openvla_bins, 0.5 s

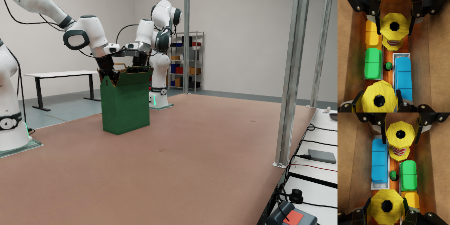R -277 -131 1222, 22 82 53, 76 19 -62, 49. L -187 -152 1295, -21 98 4, -78 -20 59, 52. Camera 397, 0 -97 -24

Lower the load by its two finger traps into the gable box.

128 128 128 128 128 128 26 128 128 128 128 128 128 34
